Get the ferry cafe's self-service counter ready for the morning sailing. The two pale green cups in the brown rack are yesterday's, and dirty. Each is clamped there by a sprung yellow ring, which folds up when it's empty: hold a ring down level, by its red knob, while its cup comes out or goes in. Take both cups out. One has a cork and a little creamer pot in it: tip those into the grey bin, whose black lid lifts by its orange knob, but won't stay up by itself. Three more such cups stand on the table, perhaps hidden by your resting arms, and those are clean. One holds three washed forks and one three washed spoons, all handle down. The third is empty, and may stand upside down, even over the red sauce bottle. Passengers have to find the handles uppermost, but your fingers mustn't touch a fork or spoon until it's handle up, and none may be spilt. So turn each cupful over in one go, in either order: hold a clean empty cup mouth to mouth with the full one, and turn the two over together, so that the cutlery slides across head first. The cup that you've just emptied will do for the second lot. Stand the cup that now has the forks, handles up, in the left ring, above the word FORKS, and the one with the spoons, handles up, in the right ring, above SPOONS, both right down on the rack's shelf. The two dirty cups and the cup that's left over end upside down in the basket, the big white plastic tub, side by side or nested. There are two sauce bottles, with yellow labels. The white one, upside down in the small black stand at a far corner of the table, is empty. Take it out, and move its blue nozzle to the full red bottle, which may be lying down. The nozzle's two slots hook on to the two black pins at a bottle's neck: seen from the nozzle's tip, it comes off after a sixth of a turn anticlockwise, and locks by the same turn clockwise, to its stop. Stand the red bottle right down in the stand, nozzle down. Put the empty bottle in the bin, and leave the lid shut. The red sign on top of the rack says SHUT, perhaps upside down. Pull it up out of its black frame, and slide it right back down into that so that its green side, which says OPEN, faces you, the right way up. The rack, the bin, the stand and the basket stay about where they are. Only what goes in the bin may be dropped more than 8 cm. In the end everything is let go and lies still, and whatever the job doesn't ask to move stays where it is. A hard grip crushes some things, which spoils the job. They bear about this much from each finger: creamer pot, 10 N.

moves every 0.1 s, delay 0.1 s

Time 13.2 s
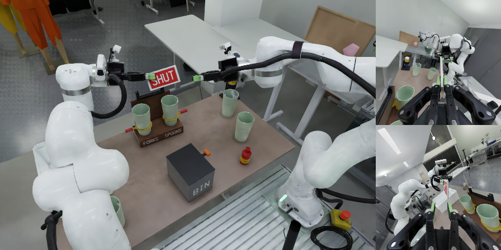C546 R503632451402509484490550586034e658609391 L468631452599509512514453413007e436625331

R491500500500500501500 L503496493498502499493
R492501500 L503496493499502499493
R491501500499500501500 L503496493499502498493
R492501500 L503497495
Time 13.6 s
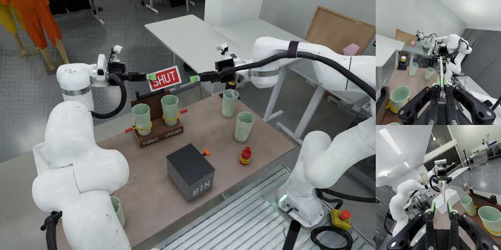C546 R501632450402508483490550586034e656609392 L469630450599508509512451413007e436625330

R495501500 L501498497
R498500501 L500498499
L500498500
hold
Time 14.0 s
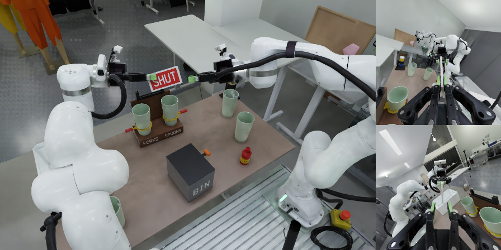C546 R500632450402507483489550586034e655608392 L469629449599507508511451414007e436624330

hold
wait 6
R491502500
R483503499501499500500
R484502500
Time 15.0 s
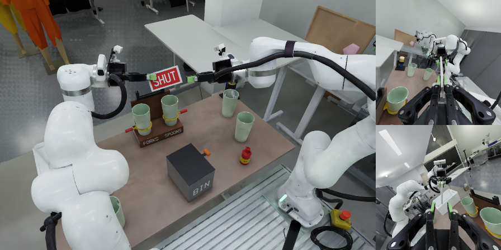C546 R497633450402508483489550586034e653608393 L469629449599507508511451414007e436624330

R488500499
R491498498
R489501497
R489502499
